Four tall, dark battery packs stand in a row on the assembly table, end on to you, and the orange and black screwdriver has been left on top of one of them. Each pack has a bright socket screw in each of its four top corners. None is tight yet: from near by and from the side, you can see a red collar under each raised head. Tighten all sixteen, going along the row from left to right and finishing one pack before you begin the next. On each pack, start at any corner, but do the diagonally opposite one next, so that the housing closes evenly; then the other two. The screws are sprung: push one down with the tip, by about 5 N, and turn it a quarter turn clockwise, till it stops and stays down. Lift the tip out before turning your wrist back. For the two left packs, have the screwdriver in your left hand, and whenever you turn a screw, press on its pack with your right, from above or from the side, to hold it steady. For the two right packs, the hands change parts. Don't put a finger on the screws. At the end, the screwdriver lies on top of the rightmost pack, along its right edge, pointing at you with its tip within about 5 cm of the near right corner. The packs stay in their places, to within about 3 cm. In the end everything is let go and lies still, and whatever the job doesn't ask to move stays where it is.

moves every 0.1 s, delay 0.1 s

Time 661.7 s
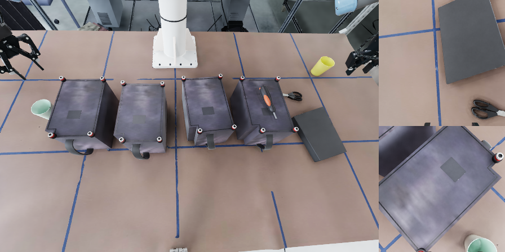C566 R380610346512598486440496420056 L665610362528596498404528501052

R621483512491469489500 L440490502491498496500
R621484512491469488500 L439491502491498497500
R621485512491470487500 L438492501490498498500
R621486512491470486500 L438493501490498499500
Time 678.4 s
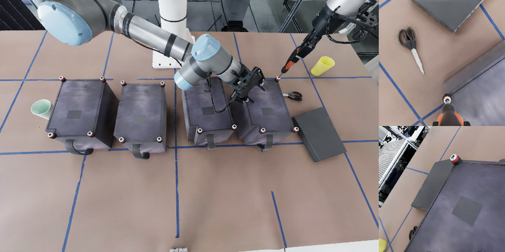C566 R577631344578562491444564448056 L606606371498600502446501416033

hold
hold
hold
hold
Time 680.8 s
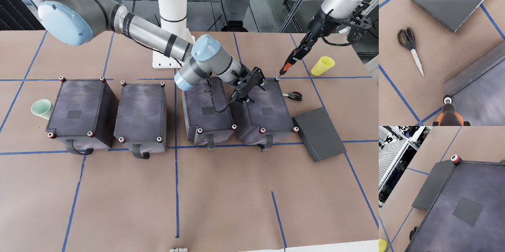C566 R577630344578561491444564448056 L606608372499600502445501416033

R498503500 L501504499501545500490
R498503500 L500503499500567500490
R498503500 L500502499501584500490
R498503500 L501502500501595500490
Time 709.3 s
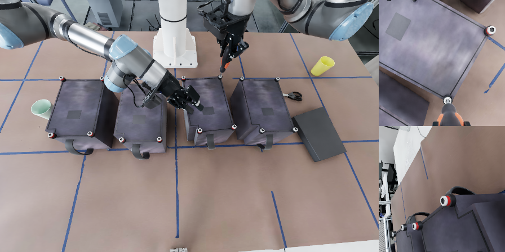C566 R515630324574560469445580523056 L541609371506600503442501581033

R499504500
R499504500
R499504500
R499504500 L500499500
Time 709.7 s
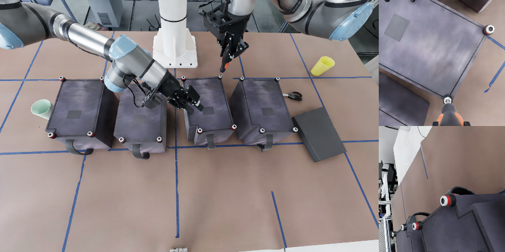C566 R515630324574560469445580523056 L541609371506600503442501582033

R499504500 L498489494500495500490
R499504500 L496479487500490500490
R499504500 L487476459500467500490
R499504500 L479477433500446500490
R499504500 L472482412500426500490
R499504500 L468487398500413500490
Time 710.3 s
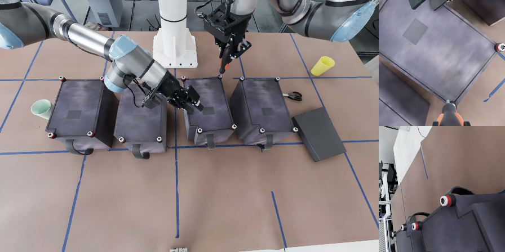C566 R515630324574560469445580523056 L538604360505600505421501561033

R499504500 L464491392500405500490
R499504500 L462494389500401500490
R499504500 L460496387500400500490
R499504500 L458497385500399500490
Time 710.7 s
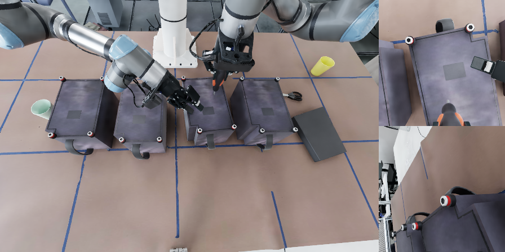C566 R515630324574560469445580523056 L529603335500600507401501487033

R499504500 L461504396500411500490
R499504500 L464510407500423500490
R499504500 L474510432499444500490
R499504500 L483509456499465500490
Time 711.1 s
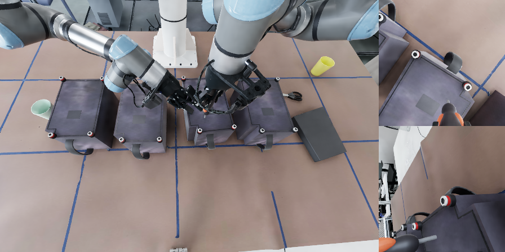C566 R515630324574560469445580523056 L520604312496600506433502426033

R499504500 L491505476499481500490
R499504500 L495502487500491501490
R499504500 L497499493500496501490
R499504500 L498498496
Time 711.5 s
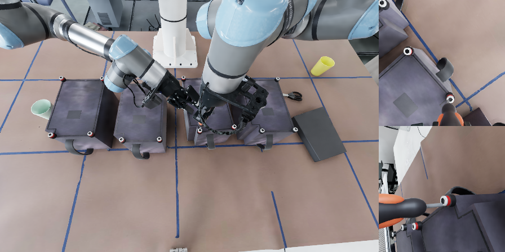C566 R515630324574560469445580523056 L518606307495600505445502416033

R499504500 L499497498
R499504500 L499497498
R499504500 L499497499
R499504500 L499498499
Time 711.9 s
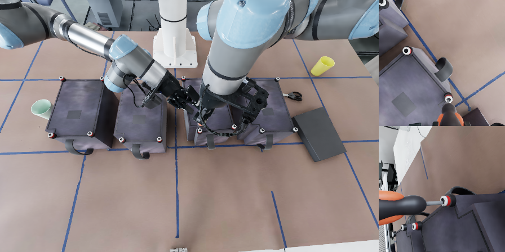C566 R515630324574560469445580523056 L518606306495600505446501416033

R499504500
R499504500
R499504500
R499504500
R499504500
R499504500 L501502500
R499504500 L502504499
R499504500 L502505499
R499504500 L502506500
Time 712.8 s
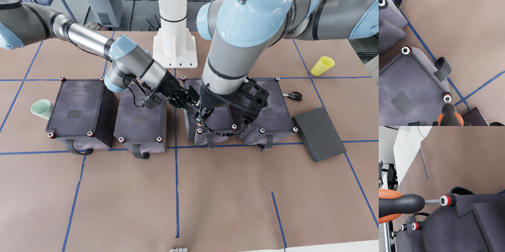C566 R515630324574560469445580523056 L518606306494600505446501416033

R499504500 L502508500
R499504500 L502508501
R499504500 L501507501
R499504500 L501506501
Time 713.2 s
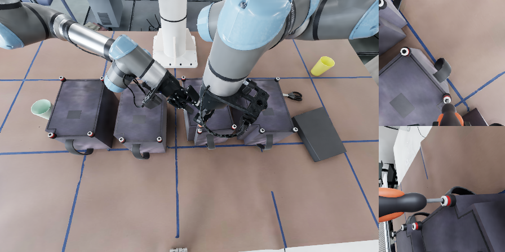C566 R515630324574560469445580523056 L518607305494600504446501416033

R499504500 L501504501
R499504500 L500504501
R499504500 L500503501
R499504500 L500503501
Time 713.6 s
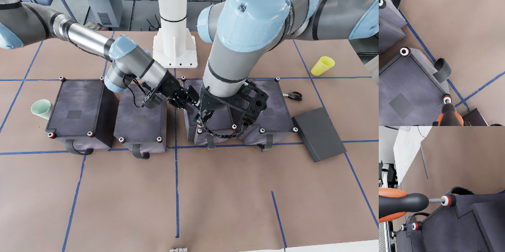C566 R515630324574560469445580523056 L518607306495600505446501416033

R499504500 L500502501
R499504500
R499504500
R499504500
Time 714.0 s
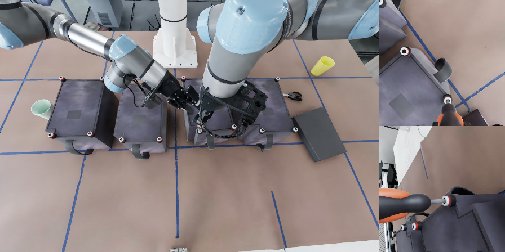C566 R515630324574560469445580523056 L518608306495600505446501416033

R499504500
R499504500
R499504500 L500502500500510500490
R499504500 L500504500500520500490
R499504500 L499504499500545500490
R499504500 L498503499500567500490
R499504500 L498502499500584500490
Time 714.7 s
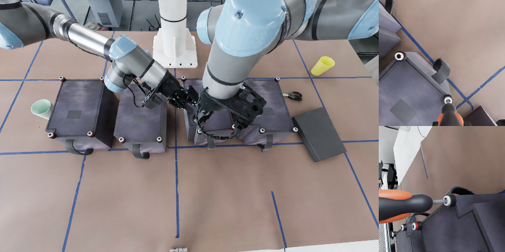C566 R515630324574560469445580523056 L518609306496600506428501431033

R499504500 L497501499500595500490
R499504500 L497501500500602500490
R499504500 L497501500500608500490
R499504500 L497501501500614500490
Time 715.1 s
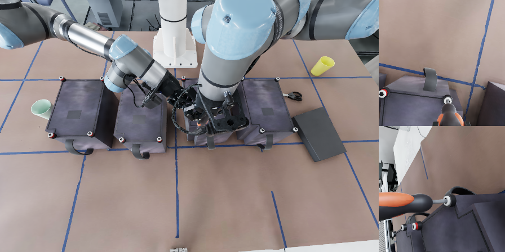C566 R515630324574560469445580523056 L518609305500600507400501492033

R499504500 L497501501500619500490
R499504500 L498501501500599500490
R499504500 L498501501500579499490
R499504500 L499501501500558499490
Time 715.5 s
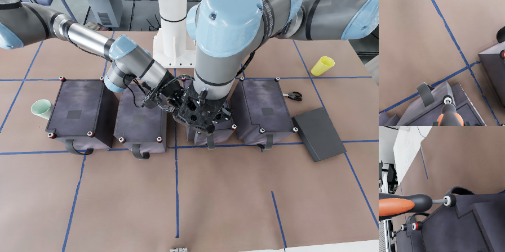C566 R515630324574560469445580523056 L517609305504600505419500559033

R499504500 L499501501500538499490
R499504500 L500501501500521499490
R499504500 L500501501500510500490
R499504500 L501501501500505500490
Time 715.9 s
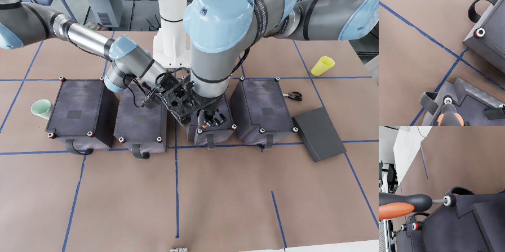C566 R515630324574560469445580523056 L517609305506600503441501581033

R499504500
R499504500
R499504500
R499504500
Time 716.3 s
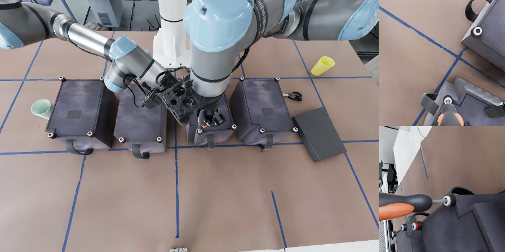C566 R515630324574560469445580523056 L517609305505600503442501582033

R499504500
R499504500 L500500500
R499504500 L505491501501494500490
R499504500 L509482501501488500490
R499504500 L523479504500464500490
R499504500 L536477504500443500490
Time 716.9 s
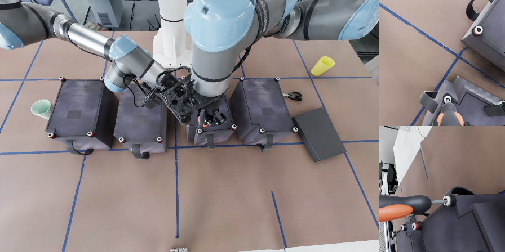C566 R515630324574560469445580523056 L518607306505600504437500578033

R499504500 L546482506499424500490
R499504500 L552487507500412500490
R499504500 L554492507500406500490
R499504500 L555494507500404500490
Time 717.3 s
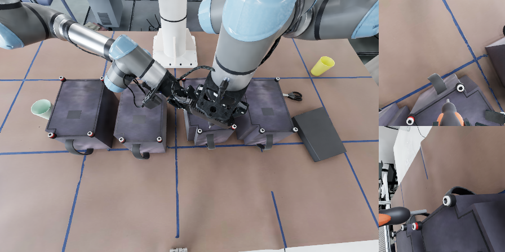C566 R515630324574560469445580523056 L529603307502600506403501526033

R499504500 L556497507500403500490
R499504500 L557498507500402500490
R499504500 L553504507499411500490
R499504500 L549509506499420500490
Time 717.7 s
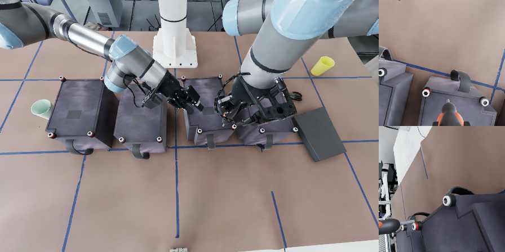C566 R515630324574560469445580523056 L541603309498600506412501453033

R499504500 L537510505500441500490
R499504500 L525508503500461500490
R499504500 L514505501500479500490
R499504500 L507502500500490500490
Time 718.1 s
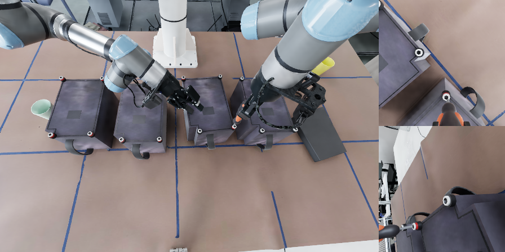C566 R515630324574560469445580523056 L550606311496600505443502418033

R499504500 L503500499500495500490
R499504500
R499504500 L501498499
R499504500 L500498499
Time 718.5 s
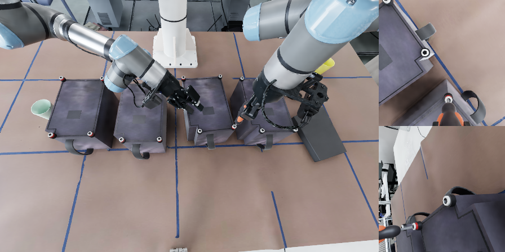C566 R515630324574560469445580523056 L550606311496600505446502416033

R499504500
R499504500
R499504500
R499504500
R499504500 L498501501
R499504500 L497502501
R499504500 L497503501
R499504500 L497505501
R499504500 L498506501
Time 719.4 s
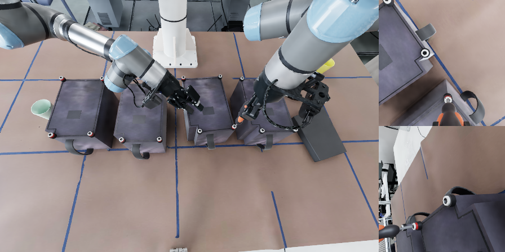C566 R515630324574560469445580523056 L550606311496600504446501416033

R499504500 L498507501
R499504500 L499507500
R499504500 L500506501
R499504500 L501505501
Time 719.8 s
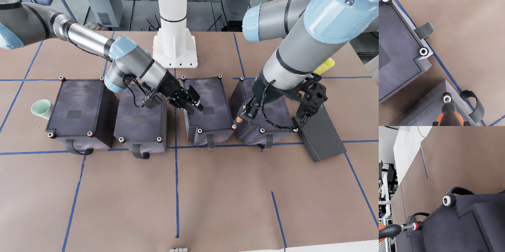C566 R515630324574560469445580523056 L550607310495600504446501416033

R499504500 L501504501
R499504500 L501504501
R499504500 L501504501
R499504500 L500503501
R499504500 L500502500
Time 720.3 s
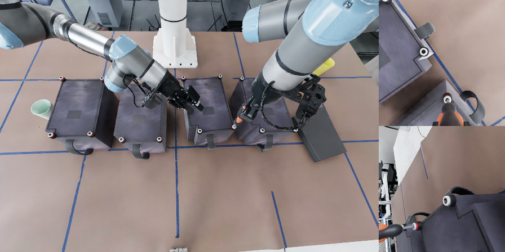C566 R515630324574560469445580523056 L550607311496600504446501416033

R499504500
R499504500
R499504500
R499504500
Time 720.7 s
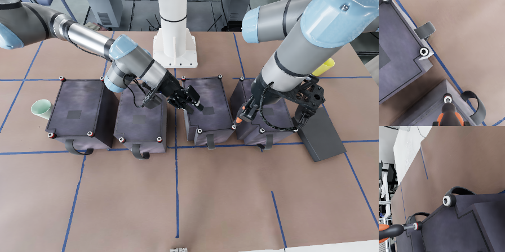C566 R515630324574560469445580523056 L550608311496600505446502416033

R499504500
R499504500 L500502500499511500490
R499504500 L500504500499521500490
R499504500 L500504500500546500490
R499504500 L500503500500567500490
R499504500 L500502500500584500490
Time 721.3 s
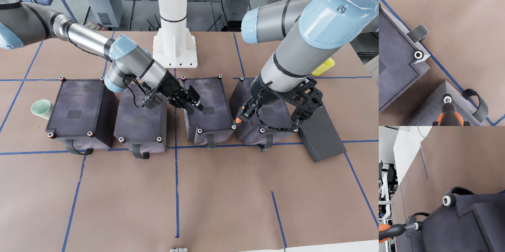C566 R515630324574560469445580523056 L550609311497600505428501431033

R499504500 L499501500500595500490
R499504500 L499501500500602500490
R499504500 L499501500500608500490
R499504500 L499501500501613500490
